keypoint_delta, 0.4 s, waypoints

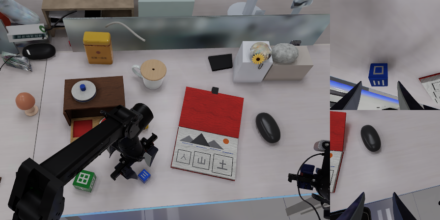R 431 695 233, 10 77 64, 99 0 -15, 39. L -13 821 264, 25 94 -23, 68 0 73, 51. Camera 865, 6 86 50, 100 -7 0

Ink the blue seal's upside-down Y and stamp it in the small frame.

R500500500495501501504500499 L507524491497501497504500503
